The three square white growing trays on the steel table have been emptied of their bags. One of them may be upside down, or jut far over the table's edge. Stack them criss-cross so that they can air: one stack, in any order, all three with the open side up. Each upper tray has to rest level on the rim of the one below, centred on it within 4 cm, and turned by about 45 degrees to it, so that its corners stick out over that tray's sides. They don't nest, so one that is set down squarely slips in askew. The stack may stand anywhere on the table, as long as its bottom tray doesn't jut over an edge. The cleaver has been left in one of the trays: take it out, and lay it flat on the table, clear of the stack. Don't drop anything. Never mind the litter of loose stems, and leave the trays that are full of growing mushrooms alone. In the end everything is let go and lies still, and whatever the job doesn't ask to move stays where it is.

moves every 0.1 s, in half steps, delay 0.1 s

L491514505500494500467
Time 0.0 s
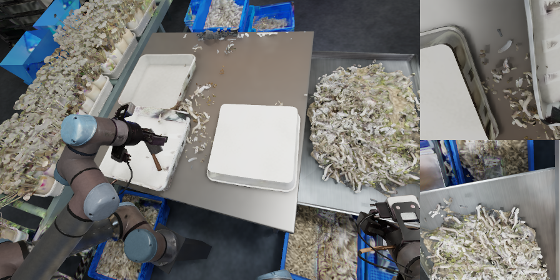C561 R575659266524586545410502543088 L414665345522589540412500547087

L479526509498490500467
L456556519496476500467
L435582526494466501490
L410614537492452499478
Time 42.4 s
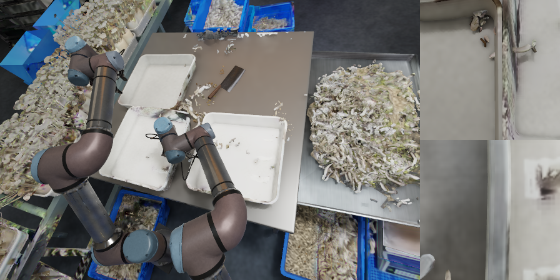C561 R398760369487599504405486529072 L336696443504599513473513405072

hold
hold
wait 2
R500498500500500500460
R500498500500500500460
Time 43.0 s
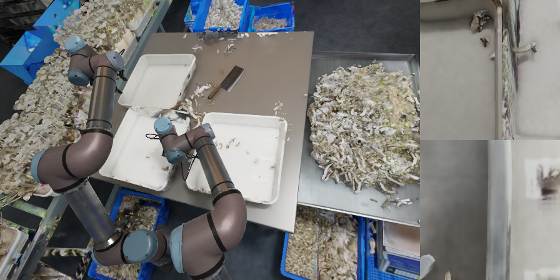C561 R398760369487599504405486529072 L336696443504599513473513405072

R500498500500500500460
hold
R500498500500500500460
R500498500500500500460
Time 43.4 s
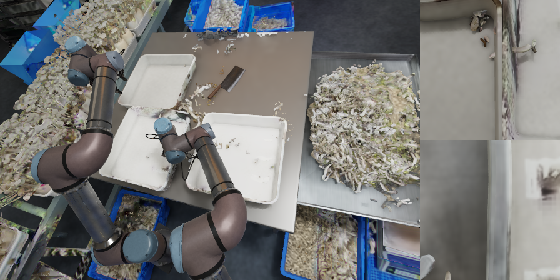C561 R398760369487599504405486529038 L336696443504599513473513405072

R500498500500500500468
R500498500500500500468
R500498500500500500478
R500498500500500500490
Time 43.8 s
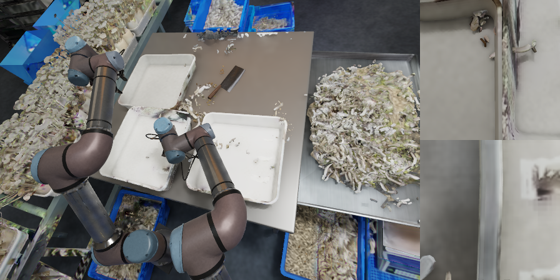C561 R398760369487599504405486529011 L336696443504599513473513405072

R498484500500500500490
R498468500500500500489
R498440496
R495414493
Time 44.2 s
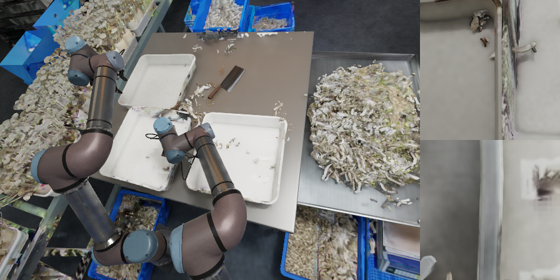C561 R398759368487599503405487529011 L336696443504599513473513405072

R495404491
R495406489
R495430493
R497452494
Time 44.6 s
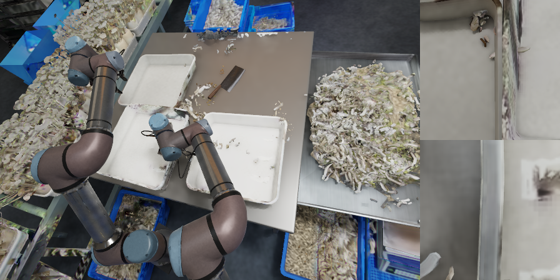C561 R398750367487599503405487529011 L336696443504599513473513405072

R498470498
R498482500
R498486500
R498490502
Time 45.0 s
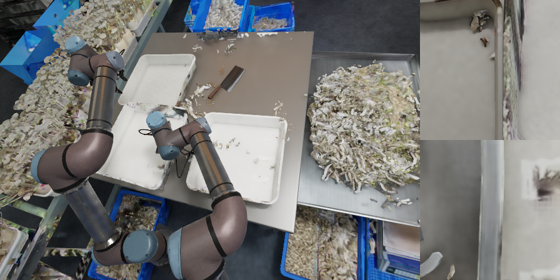C561 R398746367487599503405487529011 L336696443504599513473513405072

R498490502
R498494502
hold
hold
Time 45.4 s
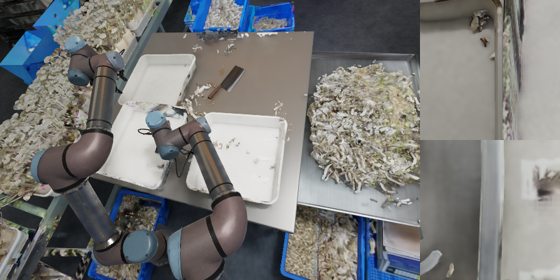C561 R398745367487599503405487529011 L336696443504599513473513405072

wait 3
R500484500
R500468500
R502426498
R502390498
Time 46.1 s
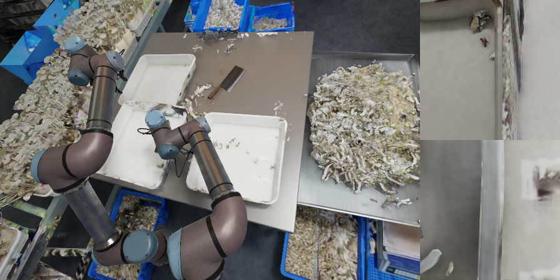C561 R397743367487599504405486529011 L336696443504599513473513405072

R532376484500506500490
R563374469500512500490
R605406448500520500490
R641438431500526500490
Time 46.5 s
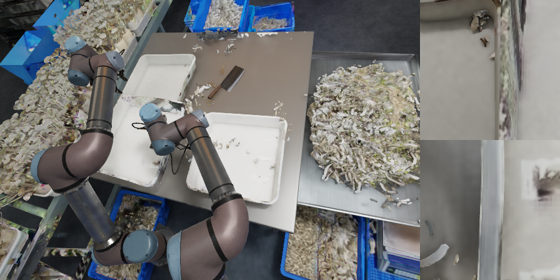C561 R400730366487599504406486530011 L336696443504599513473513405072

R664466419500530500490
R677484411500534500490
R684492406500536500490
R686498404500536500490
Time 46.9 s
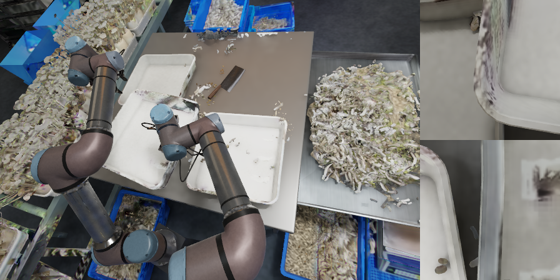C561 R418723357487599506410486541011 L336696443504599513473513405072

R688500404500536500490
R688500404500536500490
R688500404500538500490
R688500404500538500490
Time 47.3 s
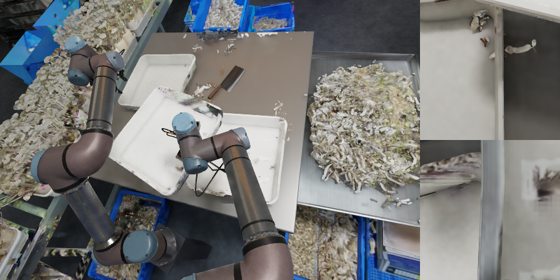C561 R440723346488599507417486554011 L336696443504599513473513405072

R688502404500538500490
R688502404500538500490
R686502406500538500490
R686502406500538500490
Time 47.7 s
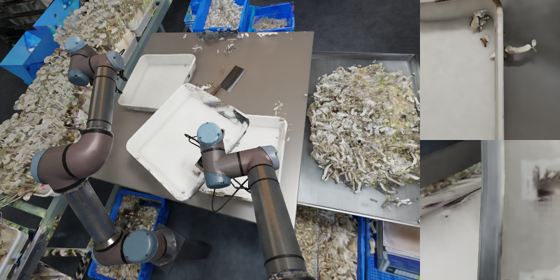C561 R463722335489599509427486566011 L336696443504599513473513405072

R686502406500538500490
R686500406500538498490
R671512414498536498490
R654522424498532500490
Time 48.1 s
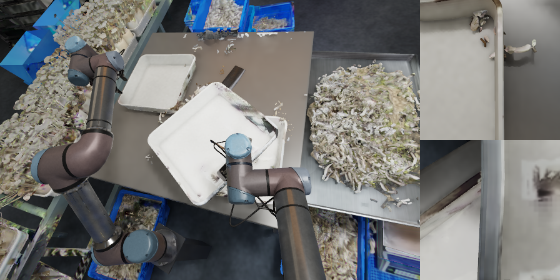C561 R485722324491599511438486577011 L336696443504599513473513405072

R612538443498524500490
R576552461500516500490
R544546477500510500490
R523534487
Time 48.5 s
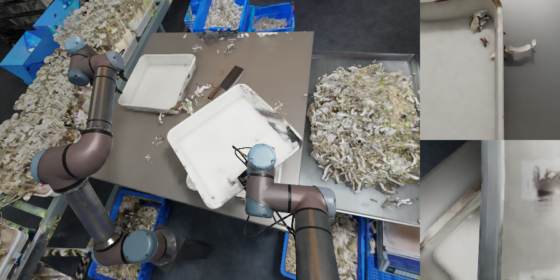C561 R500725316493599512447486584011 L336696443504599513473513405072

R511522493
R505512495
R504508498
R504506498
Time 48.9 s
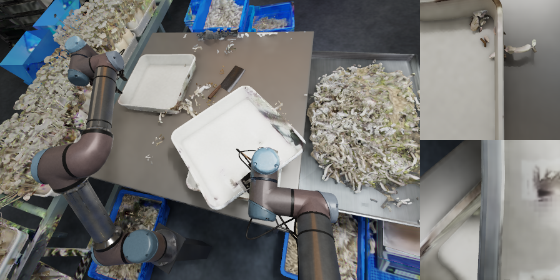C561 R502728315493599512448486584011 L336696443504599513473513405072

R502506498
R502504498
hold
hold
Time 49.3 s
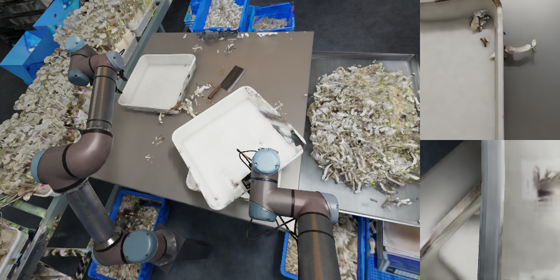C561 R502729315493599512448486584011 L336696443504599513473513405072

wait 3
R498510500
R498522500
R500528502
R500530500
R500528500
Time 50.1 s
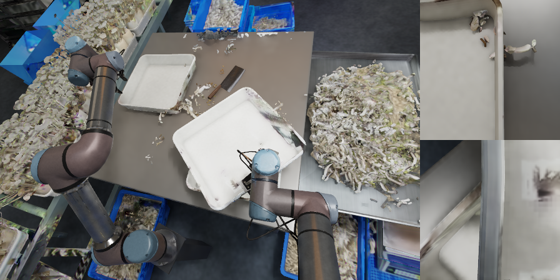C561 R502731315493599512448486585011 L336696443504599513473513405072

R500526500
R500524500
R500522500
R500516500
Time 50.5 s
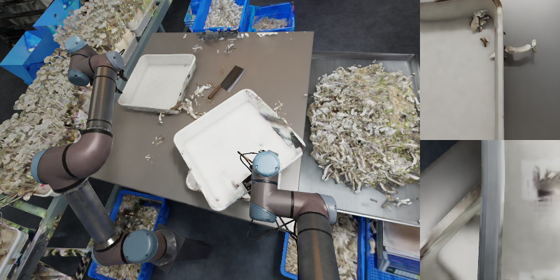C561 R502734315493599512448486585011 L336696443504599513473513405072

R500510500
R500506500
hold
hold
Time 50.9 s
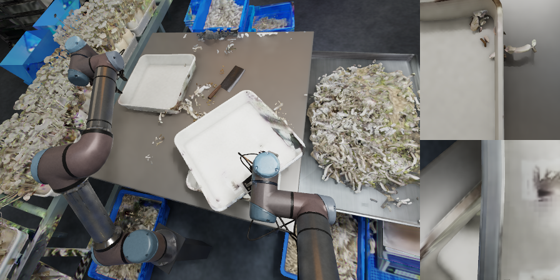C561 R502736315493599512448486585011 L336696443504599513473513405072

hold
hold
hold
R498498500500500500540 L500518502
R498498500500500500540 L500536504
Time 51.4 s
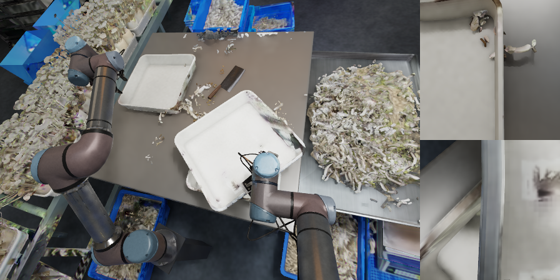C561 R502736315493599512448486584011 L336696443504599513473513405072

R498498500500500500540 L503578506
R498498500500500500540 L505616509500498500500
R500480498500500500535 L510660513
R502464496500500500519 L512692515
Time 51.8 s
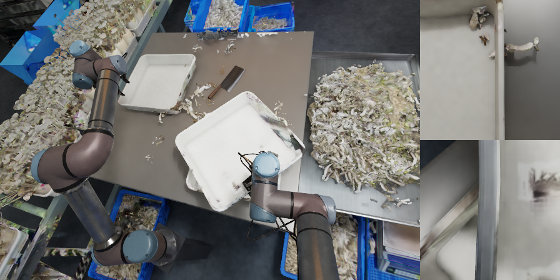C561 R502736315493599512448486585043 L336703444503599513473514405072

R507422491 L512702517
R509386487 L512702517500498500500
R536364466 L510670515
R560354445 L507640511
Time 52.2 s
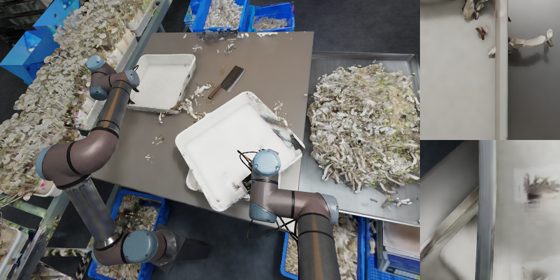C561 R503728314493599512448486584055 L337726446503599513474514404072

R599382416 L505594507
R627414395 L504558504
R649444380 L502532502
R660466369 L502518502
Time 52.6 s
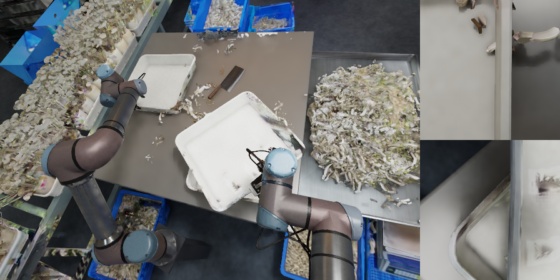C561 R513713306493599512448486584055 L338739447503599513474514404072

R667476364 L502510500
R669482362 L502506500
R662484368 L502504500
R654488373
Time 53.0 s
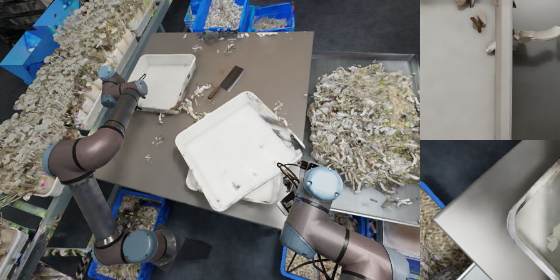C561 R533709291493599512448486584055 L338741447503599513474514404072

R627490395
R603492414
R568496442
R542498463
